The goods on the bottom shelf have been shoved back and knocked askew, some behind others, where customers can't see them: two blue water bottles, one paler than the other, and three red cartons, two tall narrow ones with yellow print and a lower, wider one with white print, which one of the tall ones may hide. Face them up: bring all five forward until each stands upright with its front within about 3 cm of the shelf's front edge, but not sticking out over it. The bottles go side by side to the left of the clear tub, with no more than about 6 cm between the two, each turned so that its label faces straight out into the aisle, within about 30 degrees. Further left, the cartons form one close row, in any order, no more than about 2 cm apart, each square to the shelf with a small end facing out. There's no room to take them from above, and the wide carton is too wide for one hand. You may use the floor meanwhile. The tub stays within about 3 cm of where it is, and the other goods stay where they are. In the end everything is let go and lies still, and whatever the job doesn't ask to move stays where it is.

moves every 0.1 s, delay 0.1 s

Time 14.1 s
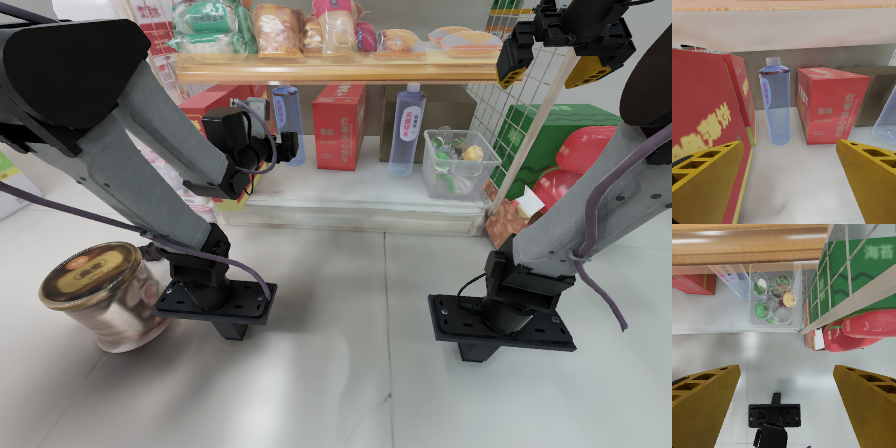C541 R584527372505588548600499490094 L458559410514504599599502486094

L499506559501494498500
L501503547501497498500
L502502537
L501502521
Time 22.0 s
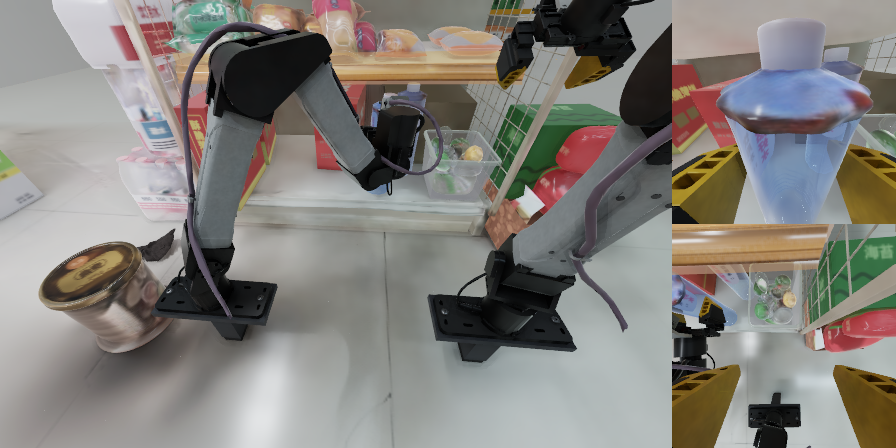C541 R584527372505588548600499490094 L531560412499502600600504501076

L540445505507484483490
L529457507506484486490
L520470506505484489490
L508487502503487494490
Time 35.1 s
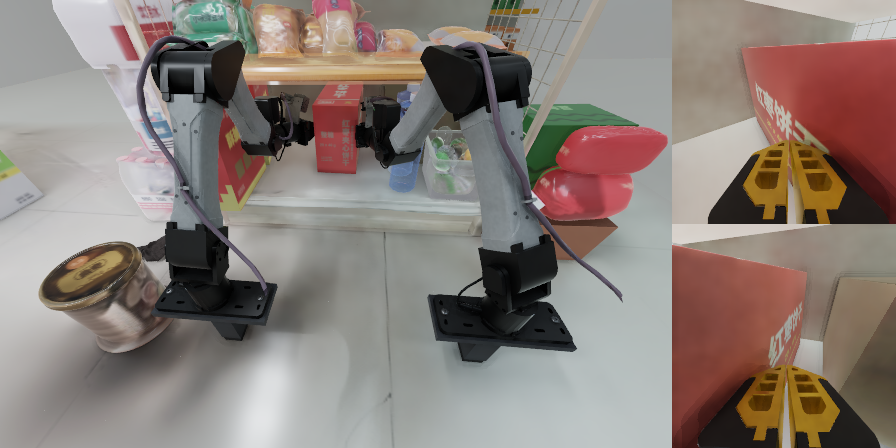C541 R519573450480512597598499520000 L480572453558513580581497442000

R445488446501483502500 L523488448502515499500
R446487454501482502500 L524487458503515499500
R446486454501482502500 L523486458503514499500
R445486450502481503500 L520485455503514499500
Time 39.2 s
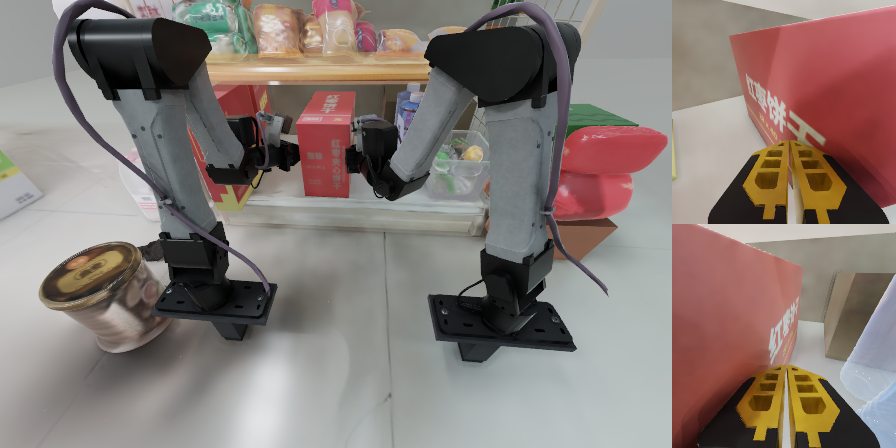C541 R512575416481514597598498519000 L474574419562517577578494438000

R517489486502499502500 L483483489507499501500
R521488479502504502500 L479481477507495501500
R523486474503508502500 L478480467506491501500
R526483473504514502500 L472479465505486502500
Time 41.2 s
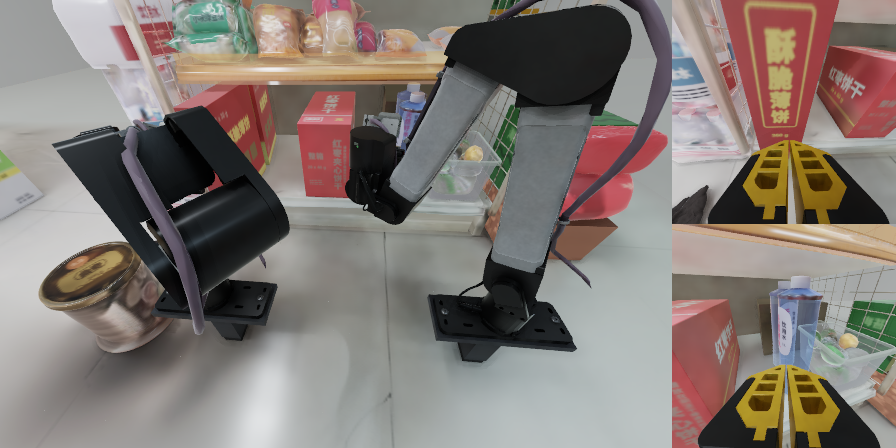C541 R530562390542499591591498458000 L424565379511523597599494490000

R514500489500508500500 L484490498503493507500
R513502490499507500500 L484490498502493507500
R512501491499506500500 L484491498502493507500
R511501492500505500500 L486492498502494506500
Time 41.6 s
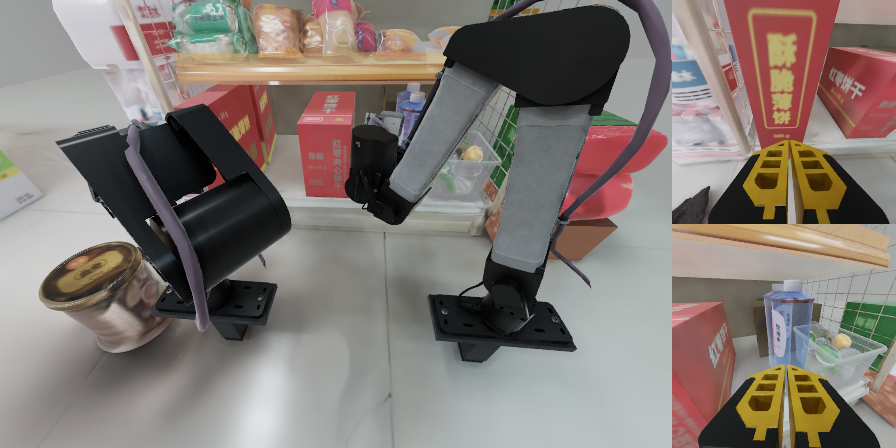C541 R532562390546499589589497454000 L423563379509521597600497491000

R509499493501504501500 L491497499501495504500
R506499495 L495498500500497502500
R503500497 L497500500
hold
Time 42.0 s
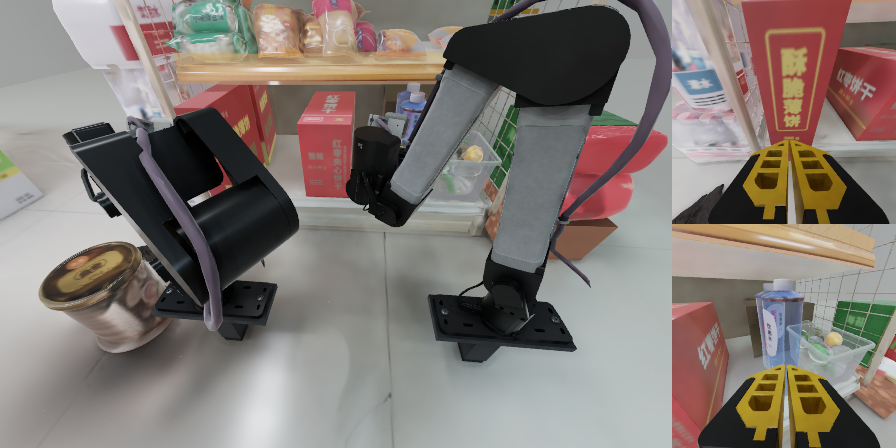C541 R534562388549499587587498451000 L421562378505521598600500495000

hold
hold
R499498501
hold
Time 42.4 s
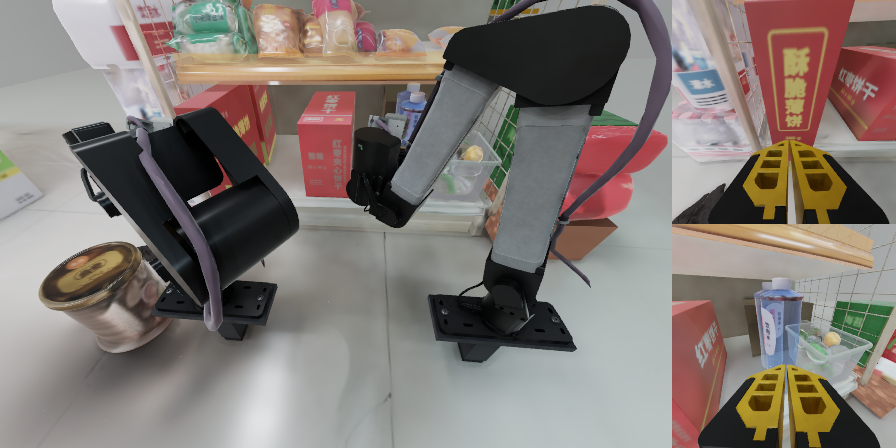C541 R534562388549499587587497451000 L420562379504521598600500495000

hold
hold
R499499501500499501540 L502500500500500500540
R499499501500499501540 L503500501500500500540
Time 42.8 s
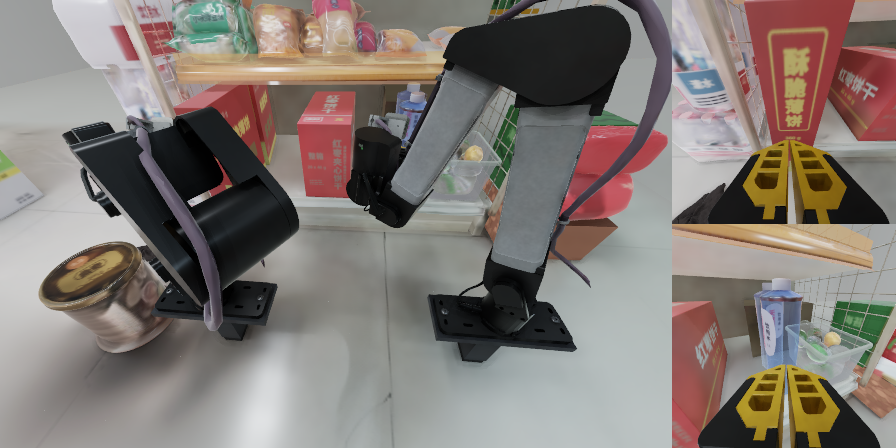C541 R534562388549499587587497451008 L420562379504521598600500495008

R502499506500499501540 L504500502500500500540
R504501511500500501540 L504501503500500499540
R507501519500499501540 L506501503500500499540
R510499525501500501526 L506501503500500499527
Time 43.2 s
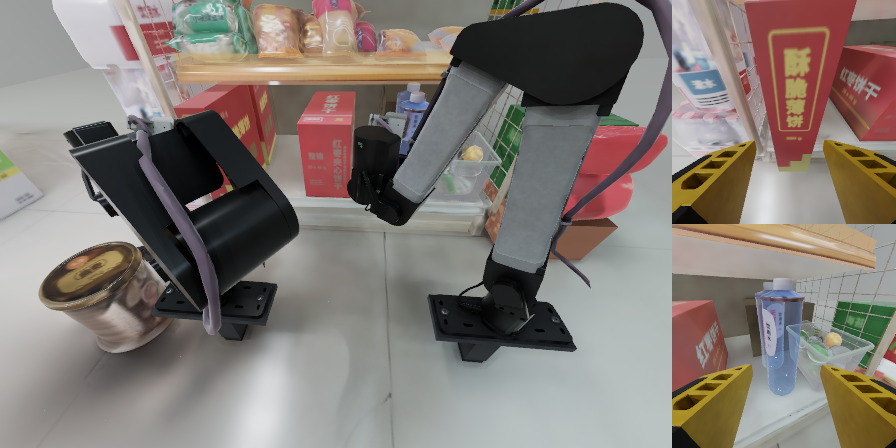C541 R535562389549500587587496451083 L420562379503521598600501496083

R510498529501499501511 L506501507501500499511
R508498532 L505502511
R508501534 L504506515499500497500
R508504536 L503509516497499495500
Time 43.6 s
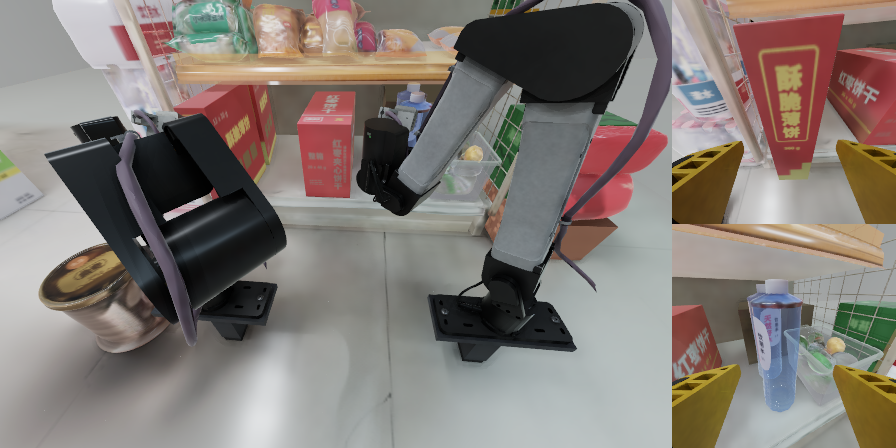C541 R540560397550499587587499450093 L422560382504519598600504495094

R509505536 L502508516498499496500
R509504535 L501504516499498497500
R505504527 L501503511499498497500
R504505524 L501501510499498498500
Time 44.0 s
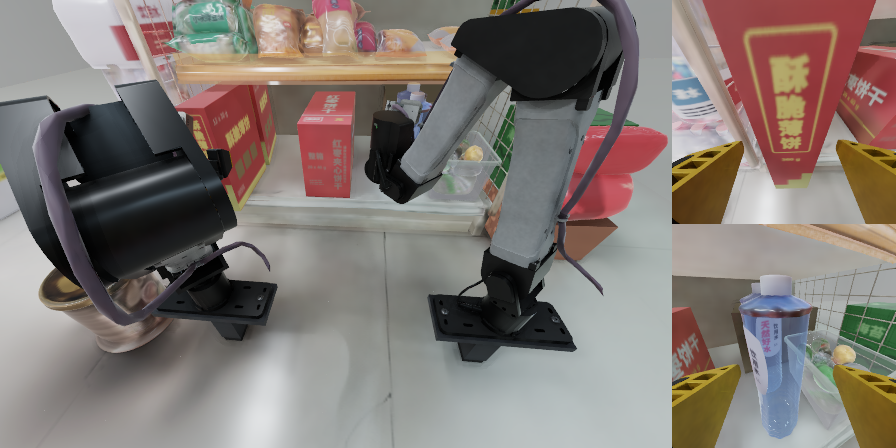C541 R544561404550499587587498450093 L422562387505521598600501495094

R504506523 L501498510
R505506523 L501497511
R504506520 L501498509
R503505517 L501498507
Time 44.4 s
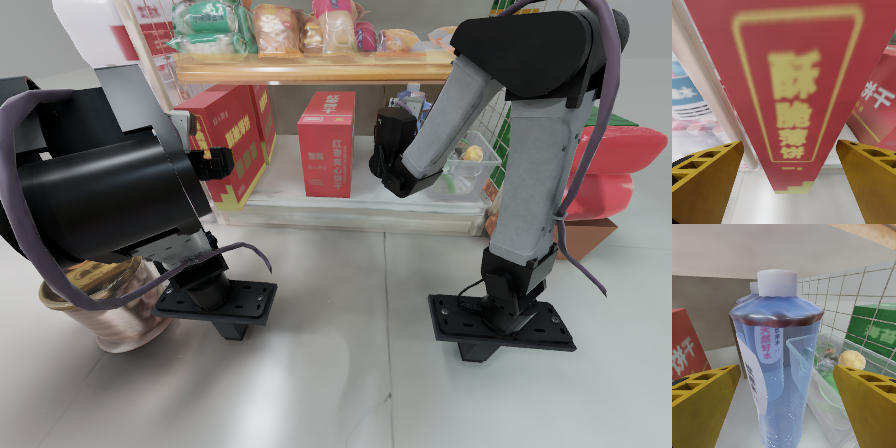C541 R546561409549499587587498451093 L422563389504522598600501496094

R504505516 L502497506
R504505516 L503497506
R504506517 L503497506
R504506516 L503497505
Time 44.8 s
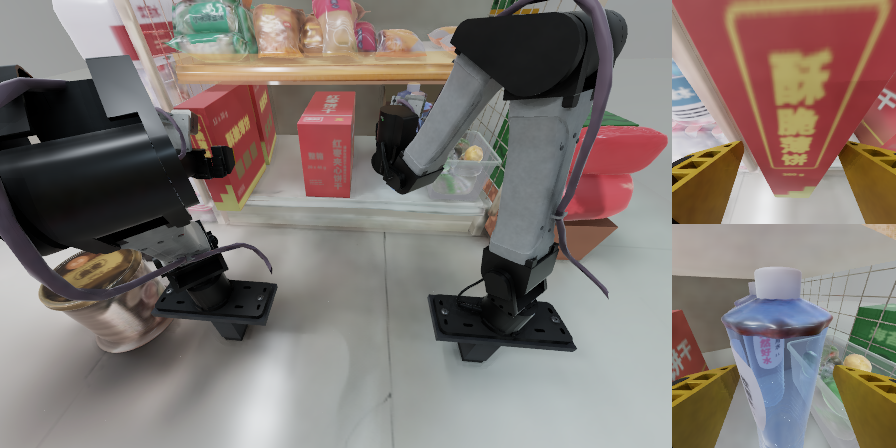C541 R547560412548499588588498452093 L422563391503522597600501496094

R503506513 L502497504
R501506510 L503497503
R500506509 L503496502
R501506509 L503497502
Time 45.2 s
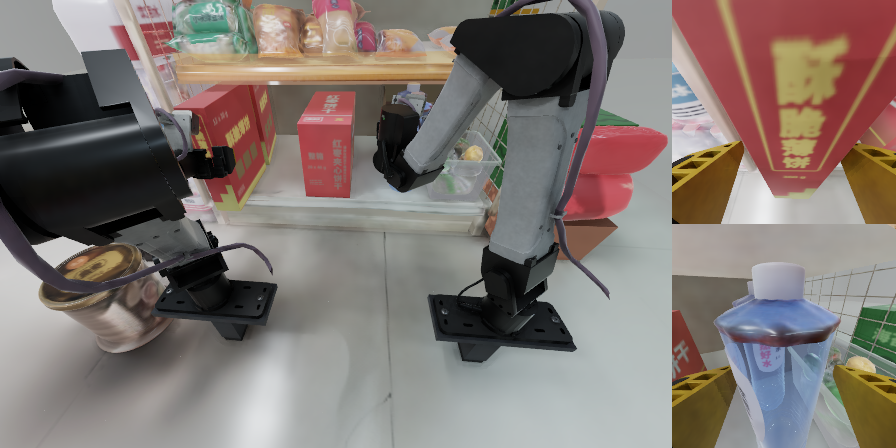C541 R547561414548499588588498452093 L422564392503523597600500497094

R502505506 L503497502
R501503504 L503498501
R500501502
hold
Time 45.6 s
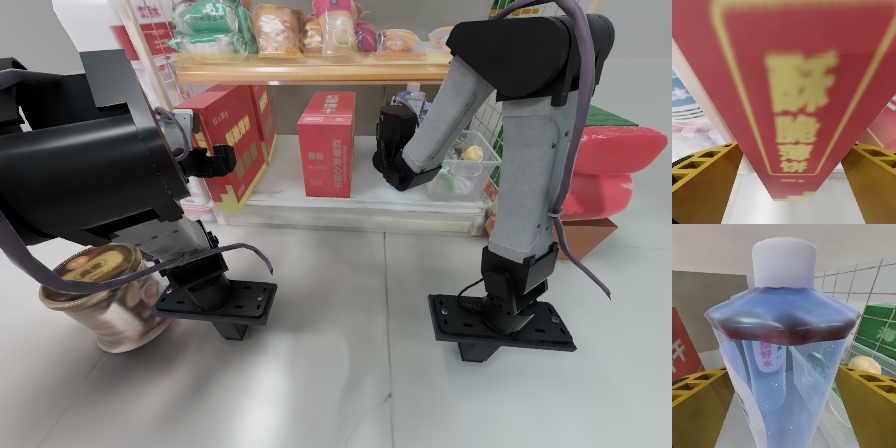C541 R548562415548500588588498452093 L423563392504522597600500496094

hold
hold
R500500500500501500471 L500500500501500500465
R500500500500501500471 L500500500501500500465
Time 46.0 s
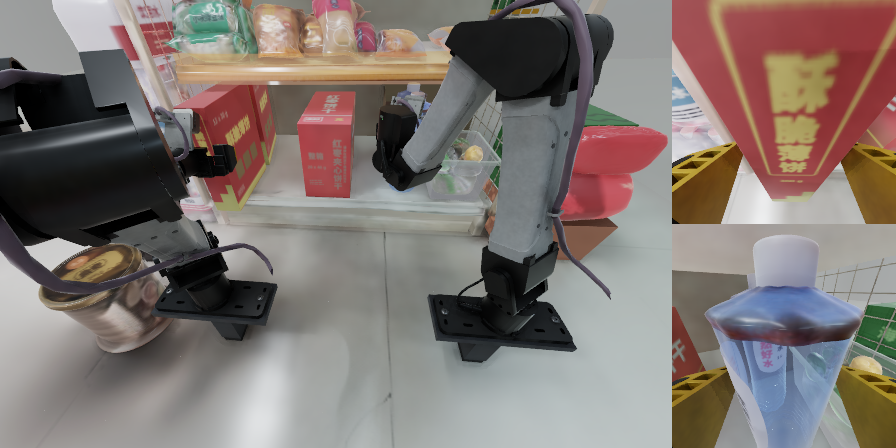C541 R548562416548500588588498452086 L423563392504522598600500496085

R500500500500500500486 L500502499499500499482
R500500499500500500489 L500503499499500499493
R499490499502500502489 L501500499499500499494
R498480498504499503489 L501498499499500499495
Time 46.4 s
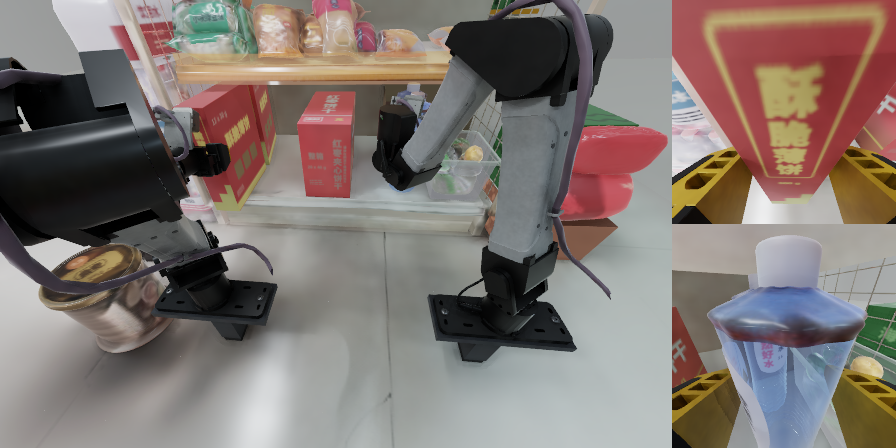C541 R548562416548500588588498452076 L423562392504521598600500496064

R493471491508493504490 L505497498499500500505
R487462483511488506490 L509497498
R483462477511482505490 L516497497
R477462476512477505490 L522497497
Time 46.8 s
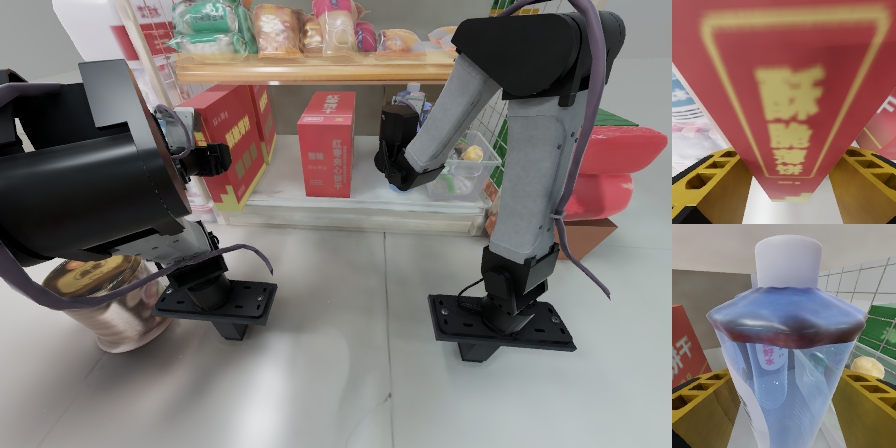C541 R547562413542501591591497458076 L424562392502523597600500498064

R474460484513473505490 L530498498501504499500
R472458491513470505490 L534498500502505499500
R470457496514468505490 L534498501502506499500
R471455498514467505490 L533498501501505499500
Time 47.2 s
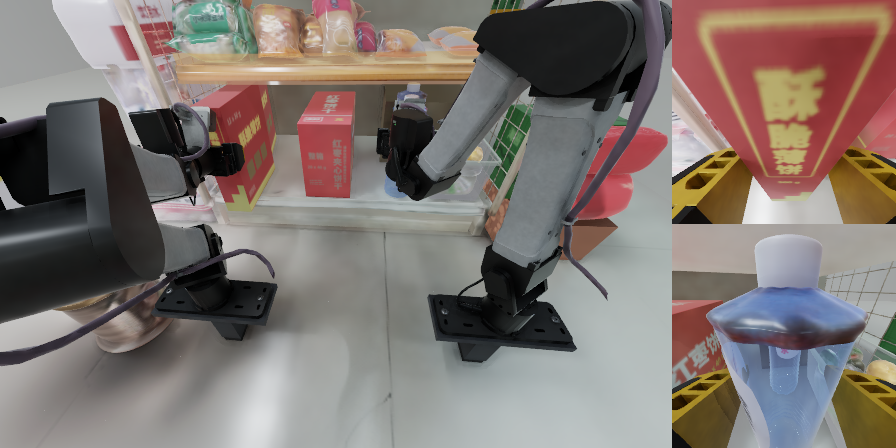C541 R541562410522502598598497478076 L433562392505523597600501495064

R473454497514468505490 L530498503501503499500
R472453496515468505490 L529498504
R470452494515467505490 L527498505501501499500
R469452493515466504490 L525498506
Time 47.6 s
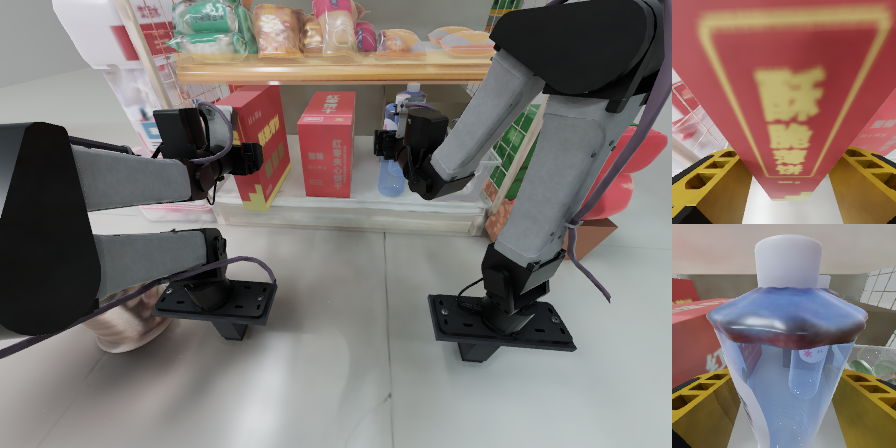C541 R536562412491502600600498509076 L445562393510523597599501490064

R469452492515466504490 L524497509
R469452490515466503490 L525495511
R469453490515466503490 L525495512
R469453491515465502490 L524495513
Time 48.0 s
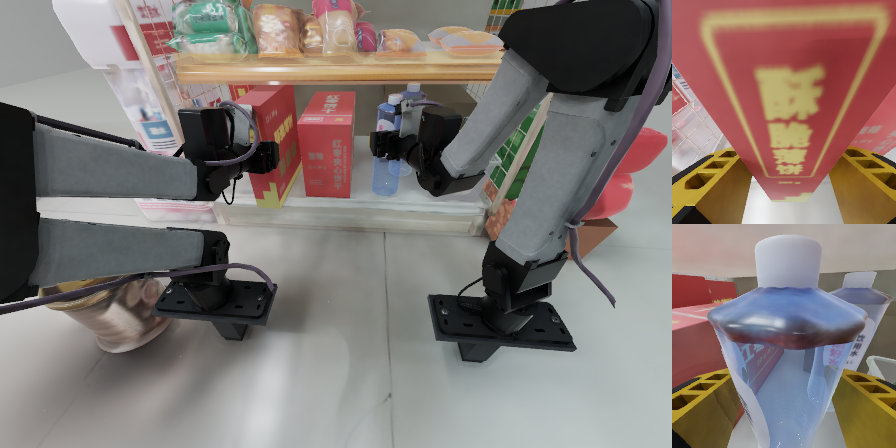C541 R532562412468502595595499532076 L453562395510522597599502490065

R470454492514465502490 L523495513501498498500
R471455495514465502490 L523495512
R473457495514465501490 L519497510
R474458495514465501490 L515502507
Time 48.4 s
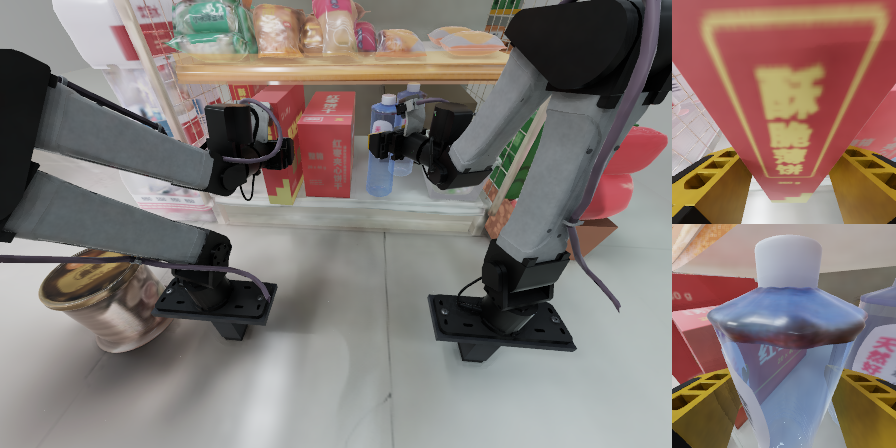C541 R527562411442503582582500558076 L460562399508522597600501492065

R476467493511466501490 L511503505
R479475491509469501490 L508505503
R483476490508476501490 L507505502
R486481489507483501490 L506505500
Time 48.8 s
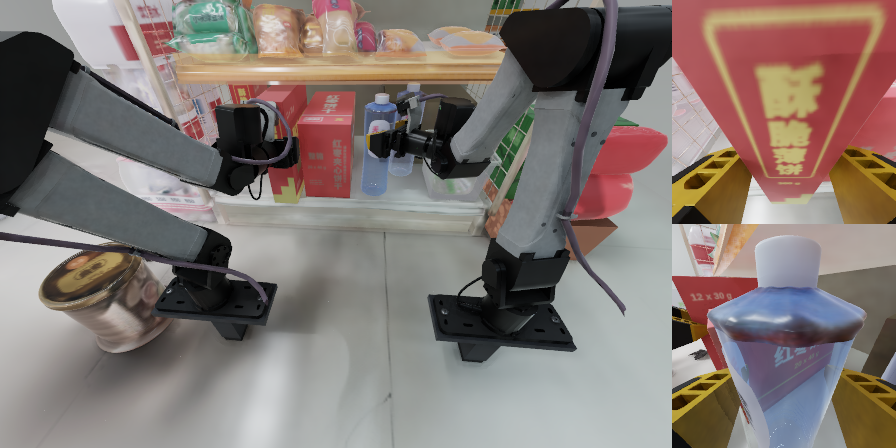C541 R523562412423502563563501577076 L462562401506521598600500494065

R489486490506488501490 L506505500
R491489492505491501490 L506505500
R491492493503493501490 L505505500
R492494494502494501490 L505505500
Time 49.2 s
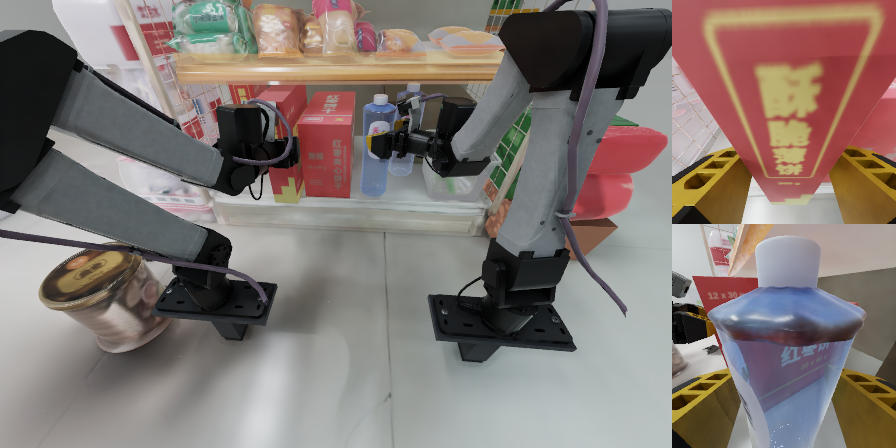C541 R522562410418501557557500582076 L462562401506520598600500494065

R493497495501494501490 L505504499
R493500494500494502490 L505504499
R493502494499495501490 L505504499
R494501495499496501490 L505504499
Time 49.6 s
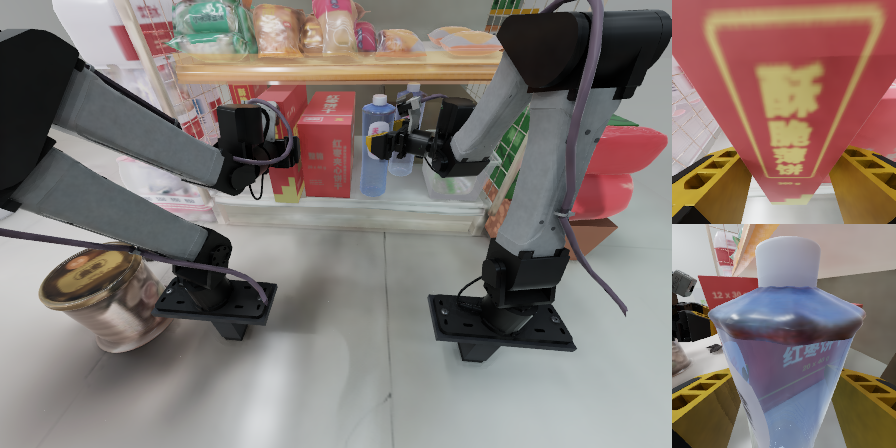C541 R522562410416500555555499584076 L462562401506520598600500494065

R494501495499496501490 L504503499
R494501495499496501490 L504502499
R494501495498496501490 L504502499
R494501495498497501490 L504503499
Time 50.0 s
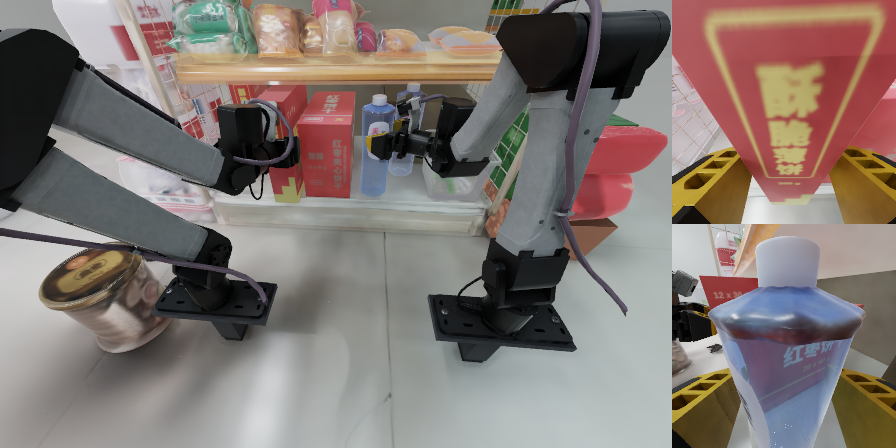C541 R522562410416500554554499584076 L462562401506520598600500494065

R494501495499497501490 L504503499
R494501495498497501490 L504502499
R495501495498497501490 L504502499
R495501496499497501490 L504502499
R495501496499497501490 L503502499
R495501496498497501490 L503501499
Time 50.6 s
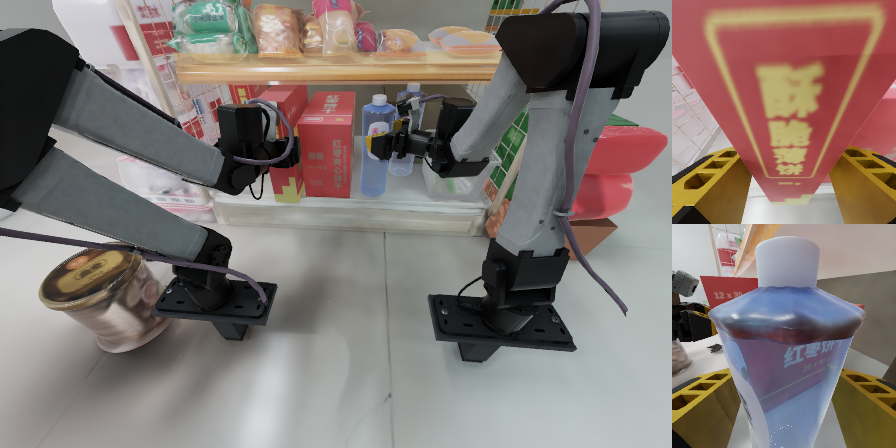C541 R522562410416500554554499584076 L463562401507520598600500493065

R496501497 L502502499
R497501497 L501502499
R498501498 L501502499
R499501498 L501502499
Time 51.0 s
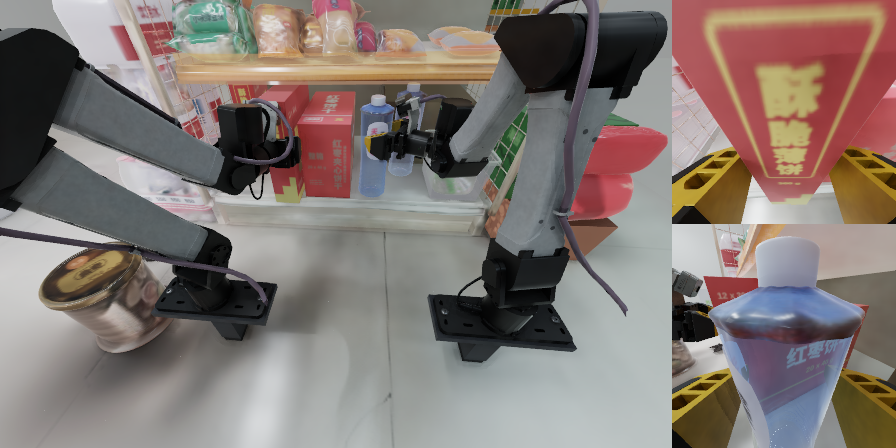C541 R521562410415500553553499585076 L463562401507521598600500492065

L501502499
L500502499
hold
L500502499
R500492500502500501490 L500502499499499500518
R499483501505500501490 L500502499499499500518
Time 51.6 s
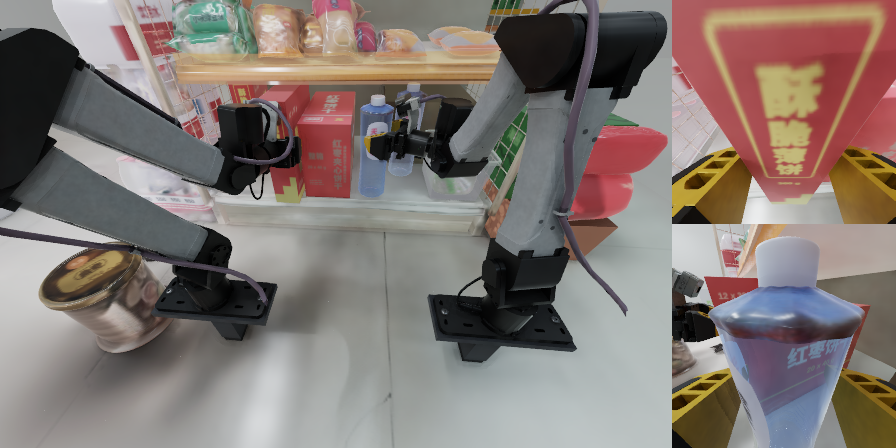C541 R521562409415500552552500585076 L464563401509522597600500490071

R499475502507500501490 L496501497501498500511
R500467504511501501490 L489496496504494500500
R501465505512501500490 L488500485505494500500
R502464506513502500490 L486502475506493500500
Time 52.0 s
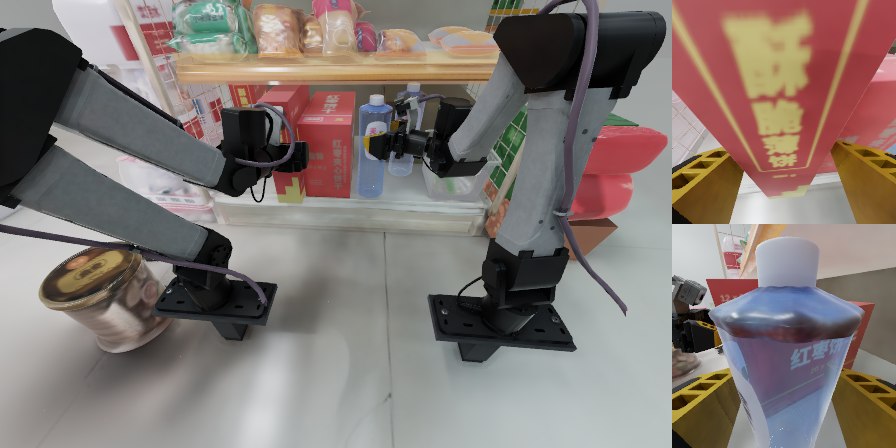C541 R519562409414500551551503586076 L467566398514524596599500486082

R502464508514502500490 L480500478506492500500
R503464509515503500490 L474497487505490500500
R502464510515503499490 L464496496504490500500
R503464511516503499490 L455497501503490501500
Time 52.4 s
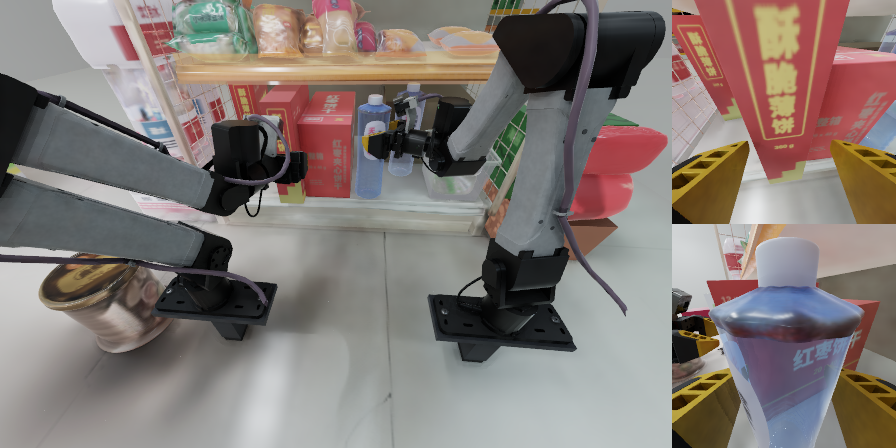C541 R519562409413500549549505587076 L466567392516521597599499484082

R504463513516504499490 L453497504503490501500
R504463513517504499490 L460497504502493502500
R504463514517504499490 L473498507502495503500
R505463514518505499490 L482498511503496503500
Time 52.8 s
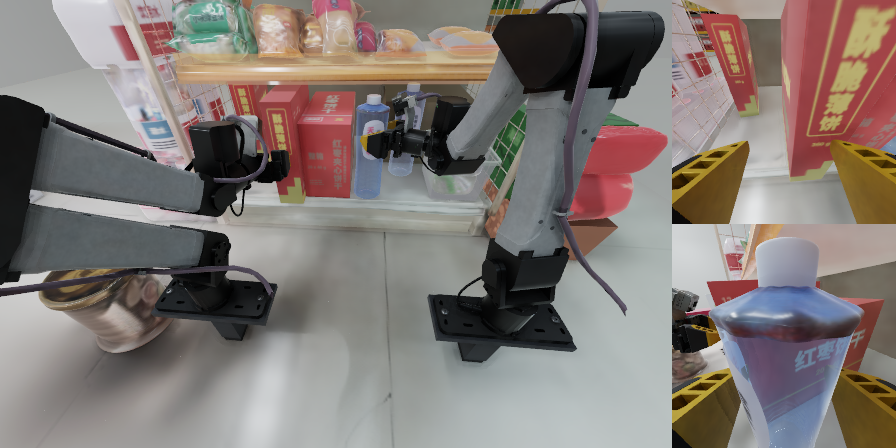C541 R518562409413501549549506587076 L455567393511520597599497489082

R506466514517505499490 L488495516504495503500
R507468514517505498490 L487497519503493503500
R507475513515505498490 L486491521505492503500
R507481513513505498490 L485484522507491503500
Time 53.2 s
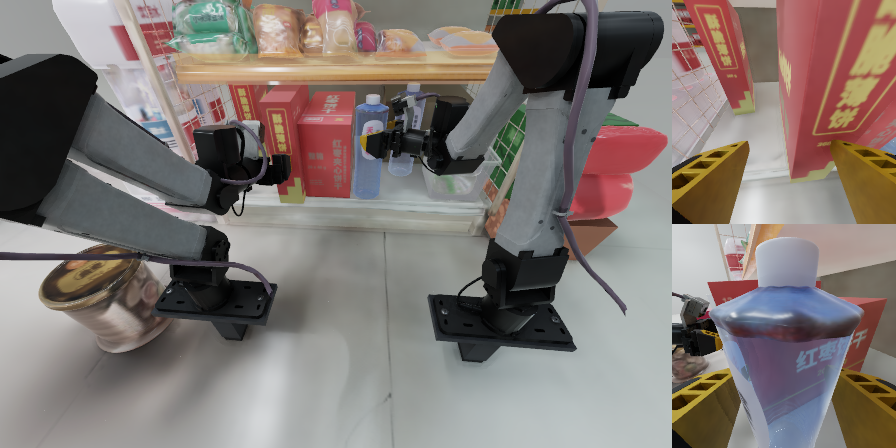C541 R517562409412501548548507587076 L456571396515523596599497485082

R507485512512505498490 L484482520507490503500
R507489512511505498490 L484482518506490503500
R507491512510505497490 L483481516507490503500
R508494512508506497490 L483481515507490502500
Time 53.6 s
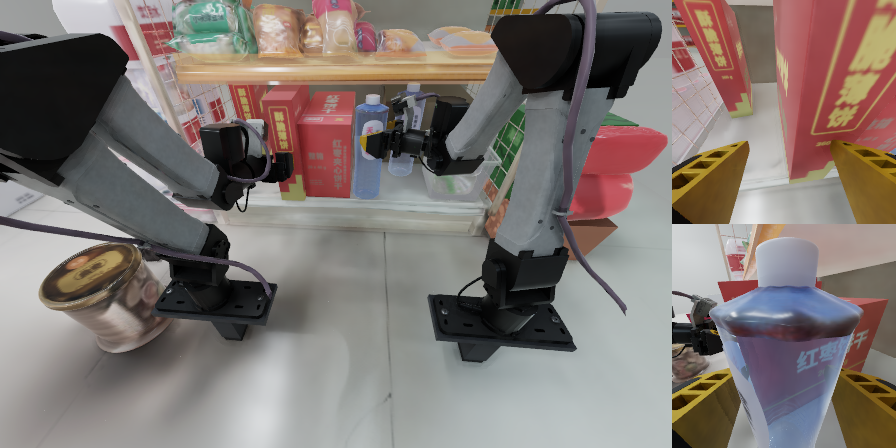C541 R517562408412500548548506588076 L457571400516523596599497485082

R508497511508506497490 L483481515507490502500
R508500511507506497490 L484481515507490502500
R508502511506506497490 L484481515507490502500
R508502511506506497490 L483481513507490502500
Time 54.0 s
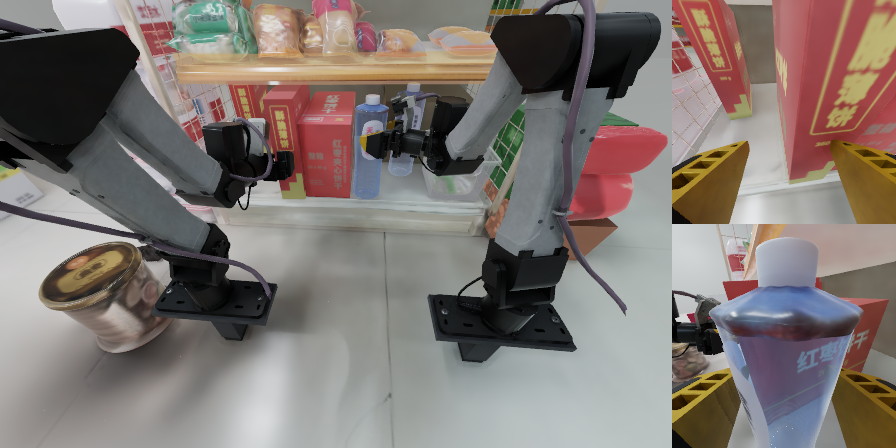C541 R517562408412500547547506588076 L457571402516523596599497484082

R508502511506506497490 L482481512507490502500
R508502511506506497490 L482481510507490502500
R508502511506506497490 L482481510507490502500
R508502511505507497490 L482481510507490502500
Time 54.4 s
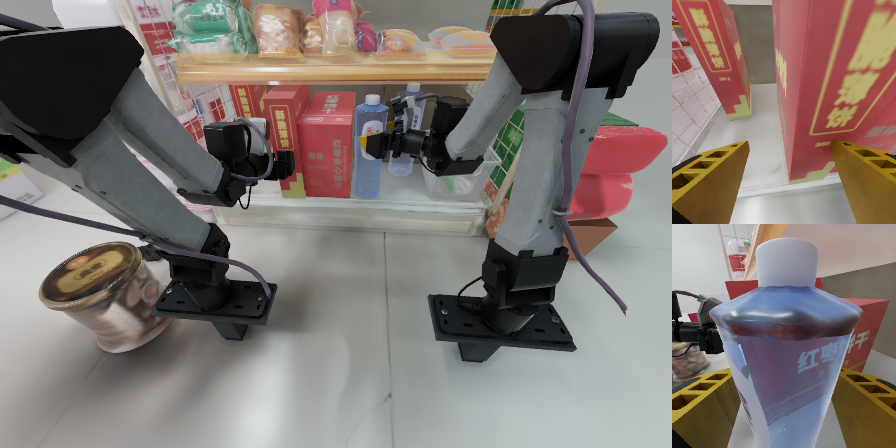C541 R517562408412500547547506588076 L457571402516523596599497484082

R508502511505507497490 L482481510507490502500
R508502511505506497490 L483481509507491502500
R508502511505506497490 L484485507505491502500
R508502510505506497490 L487493504503493502500
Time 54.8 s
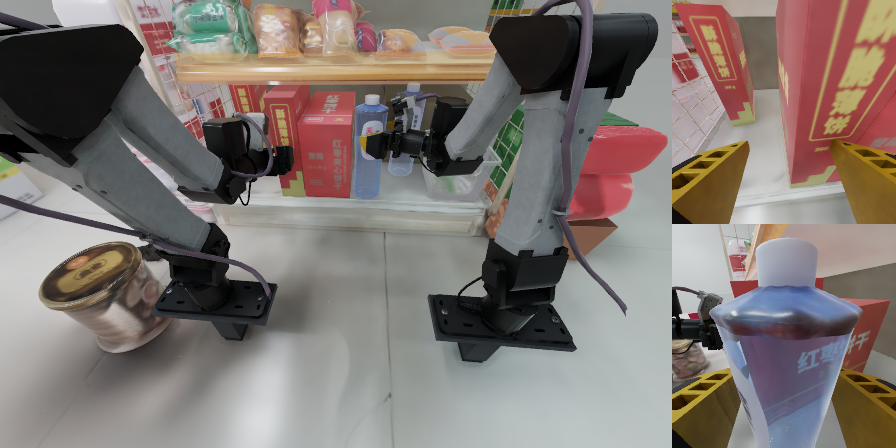C541 R517562408412500547547506588076 L456568404513519597599498487082

R508502510505506497490 L491497501501495501500
R508502510505506497490 L494499500501497501500
R508502510504506497490 L497500499
R508502510504507497490
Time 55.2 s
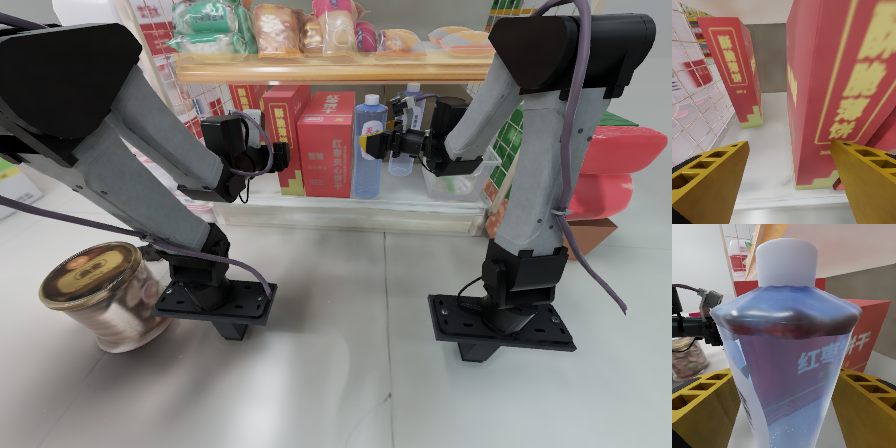C541 R517562408411500546546506588076 L453567405508517598600500492082

R508502510504507497490
R508502510504507497490
R508502510504507497490
R508502509504507497490 L501502499
R508502510504507497490 L501502499
R508502509504507497490 L501502499
R508502509504507497490 L501503499
R509502510504507497490 L501502499
R508502509504507497490 L501503499
R508502509504507497490 L501503499
R509502510504507497490 L501503499
R509502510504507497490 L502503499
R508487511509507498490 L501502492498500500500
R508471513514507498490 L500501485
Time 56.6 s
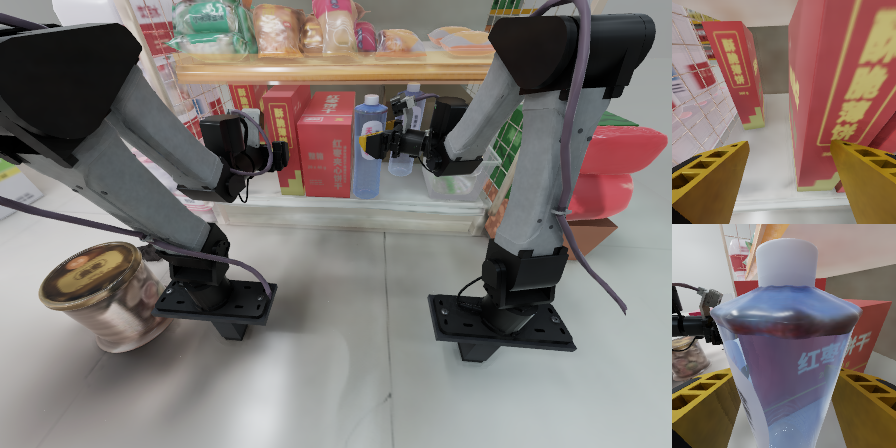C541 R517562408411500546546505589076 L452566405507516598600500493082

R508456515519507499490 L497501482
R508442516523507500490 L494502484498499500500
R508435514525506501490 L487506493497498500500
R506427512526504501490 L483506499498498500500
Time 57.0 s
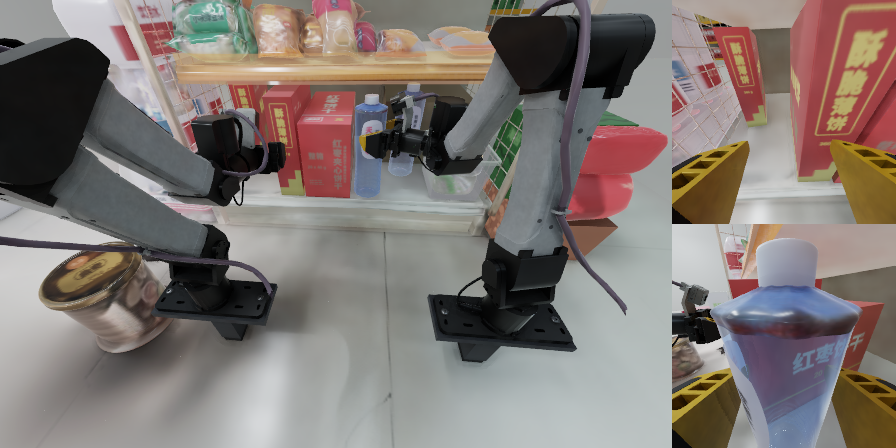C541 R518562410413500549549503587076 L450564401505516599600500495082

R505428509525502502490 L479507510498498500500
R504431506524501502490 L479507518499498500500
R504434503523500502490 L480507530499498500500
R504436502523500502490 L481500540501498500500
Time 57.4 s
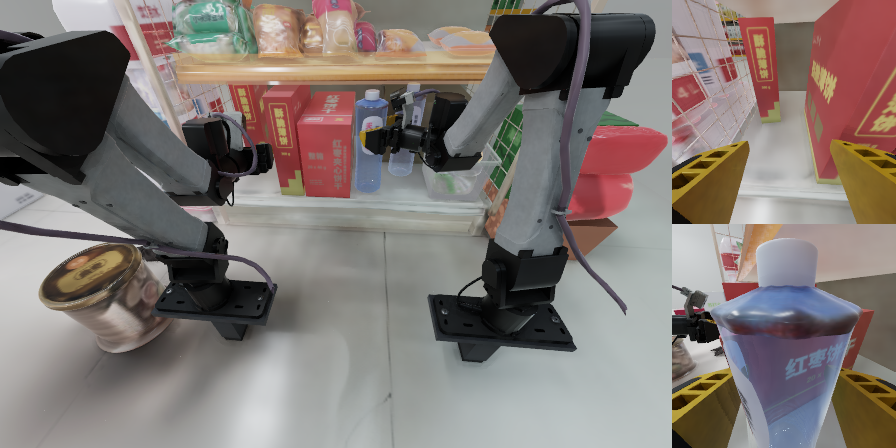C541 R518560413414499551551500586076 L440567405497517599600500503082

R503436502523500502490 L484499547502498500500
R503436501522500502490 L486500550502497500500
R503454499516500501490 L488501552502496500500
R500500500500500500490 L500500500500500500500
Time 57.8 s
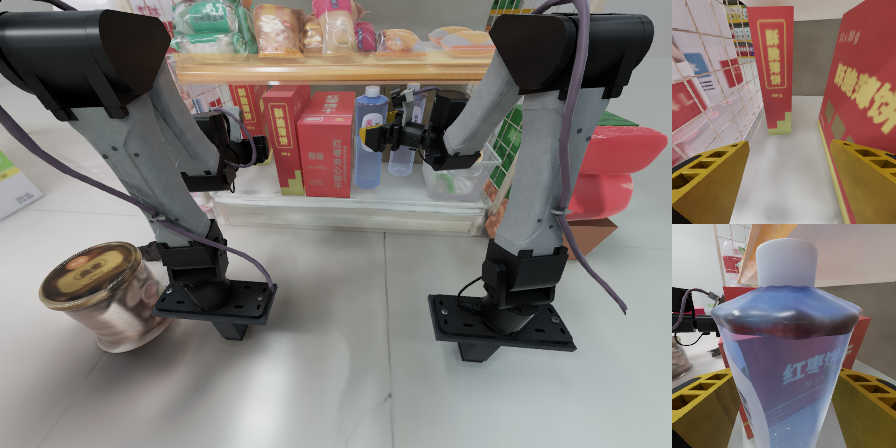C541 R518560414414498551551499586076 L435568421494515599600500506082

R500500500500500500490 L500500500
L501499498
R501496500 L500502507
R501490500 L501500505
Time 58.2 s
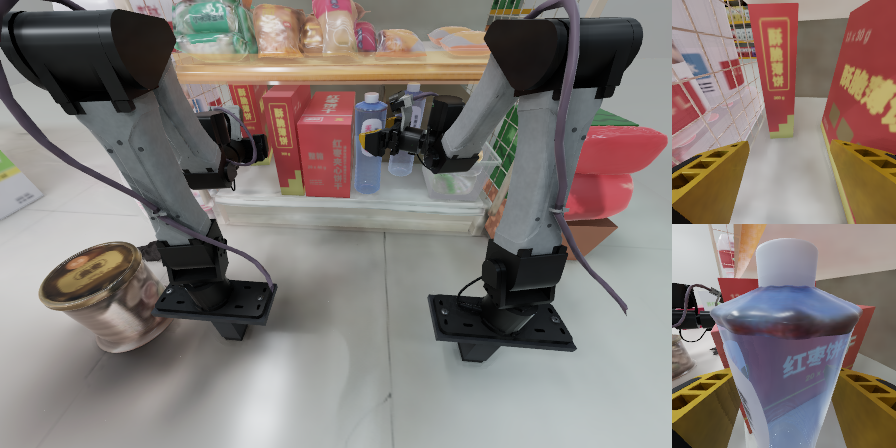C541 R518562414414499551551500586076 L434568420493515599600500507082

R502490500503500500490 L501500505
R502490500503500500490 L501500505
R501490499503500500490 L502500505
R500490499503500500490 L502499504
R500490499 L501500502
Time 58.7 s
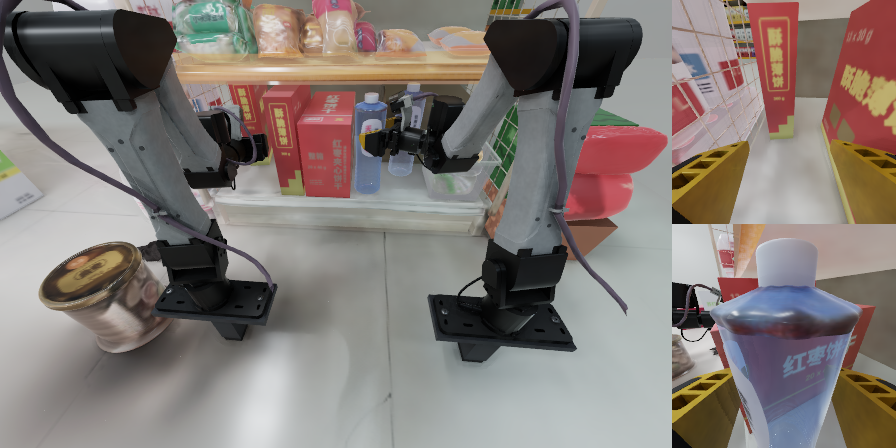C541 R518562414414499551551500586076 L434568420494515599600500506082

R501490499 L501502501
R501490499
R500490499
R500491499
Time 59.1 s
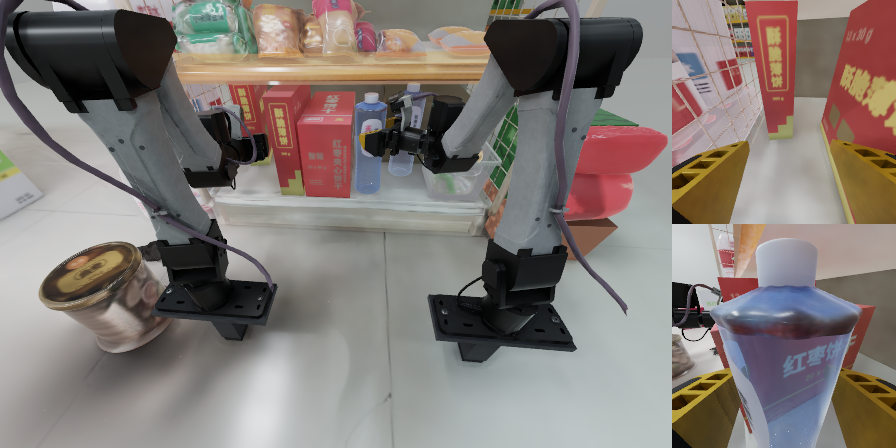C541 R518562414414500551551500586076 L434568421494515599600499506082

R500491499
R500491499
R500493499
R500496500
